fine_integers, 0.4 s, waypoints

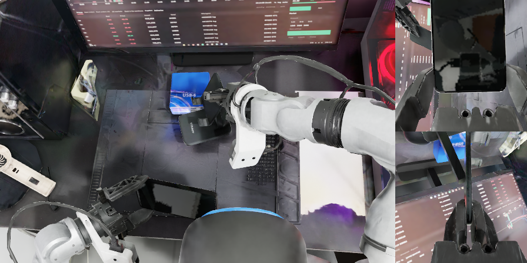R 343 60 202, 53 49 -69, -29 87 40, 5. L 168 190 149, 59 -75 -30, -47 -2 -88, 78. Camera 2 8 856, 38 12 -92, 5 -99 -11
34291,6006,20189,-2021,24145,6431,500,16799,18989,14875,-12102,20826,-17557,7755

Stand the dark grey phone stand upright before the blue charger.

32999,8323,20449,-6348,23683,8182,0,16797,18986,14880,-12073,20835,-17546,4994
